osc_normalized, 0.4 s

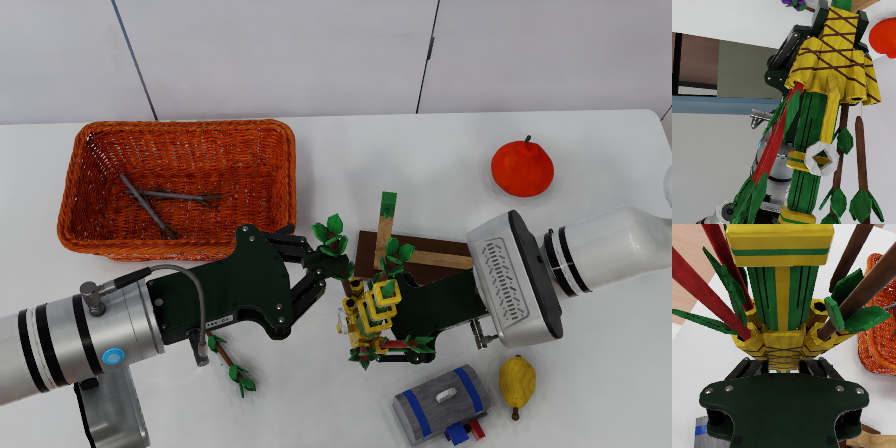R 326 -36 169, -7 80 -60, 95 23 20, 24. L 330 -7 326, 36 -92 -13, 93 37 -1, 6. Camera 110 -6 764, 50 -1 -87, -2 -100 0

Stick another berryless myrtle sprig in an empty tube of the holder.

[0.000, 0.000, 0.000, 0.000, 0.000, 0.000, 1.00, -0.006, -0.008, -0.065, 0.011, -0.014, -0.001, 1.00]
